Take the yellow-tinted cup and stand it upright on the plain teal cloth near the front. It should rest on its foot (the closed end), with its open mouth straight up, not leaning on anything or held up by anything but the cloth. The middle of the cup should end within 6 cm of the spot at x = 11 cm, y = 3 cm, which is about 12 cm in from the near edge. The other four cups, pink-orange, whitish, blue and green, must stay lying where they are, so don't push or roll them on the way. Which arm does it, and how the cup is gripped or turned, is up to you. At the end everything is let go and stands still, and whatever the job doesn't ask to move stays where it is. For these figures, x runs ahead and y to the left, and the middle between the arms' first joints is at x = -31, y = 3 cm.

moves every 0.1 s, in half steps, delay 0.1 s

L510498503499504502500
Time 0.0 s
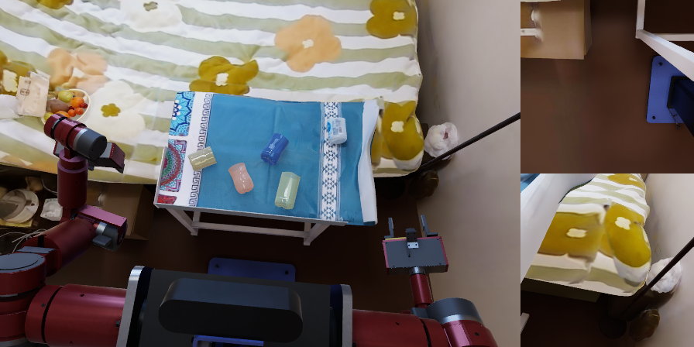C572 R611758300509537593595470503078e597725167 L393755339500600501600500491078e387734295

L520496505499510502500
L542494514498522504500
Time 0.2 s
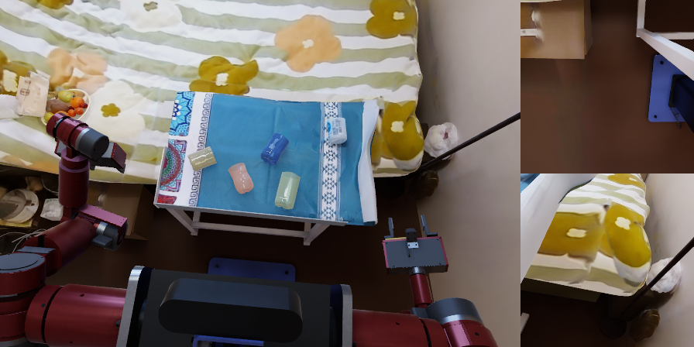C572 R611758300509537593595470503078e597725167 L394755339499600501599501489078e388734295

L562492519495530506500
L584492525494538508500
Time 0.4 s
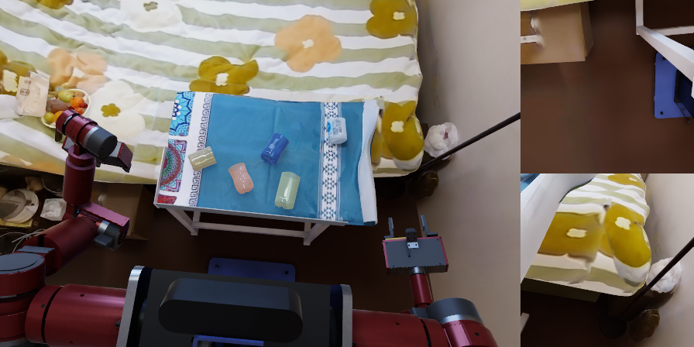C572 R611758300509537593595470503078e597725167 L400754341497600499598503480078e390732297

L600494528496546509500
L604500528496546509500
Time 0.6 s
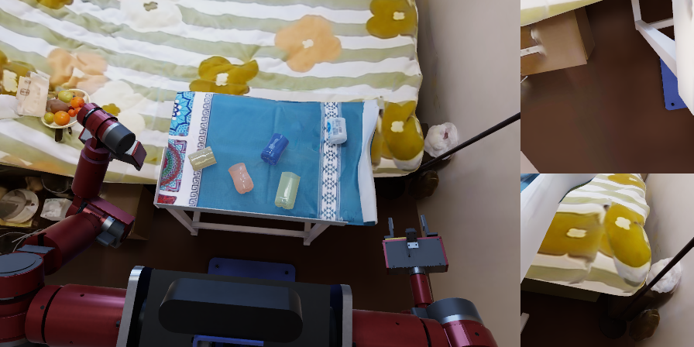C572 R611758300509537593595470503078e597725167 L409754343493600498593505464078e394729301

L604506528495544506500
L603512525497544507500
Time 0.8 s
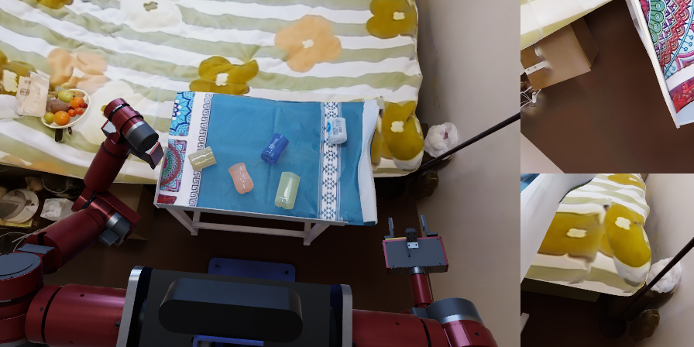C572 R611758300509537593595470503078e597725167 L421754347490599497585507448078e400725304

L602516522499542506500
L601522520499540506500
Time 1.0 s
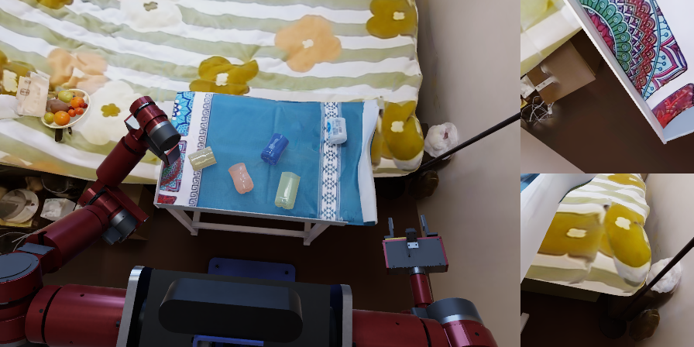C572 R611758300509537593595470503078e597725167 L432756349487599498575508435078e405721307

L599526521499540506500
L592526517500536504500
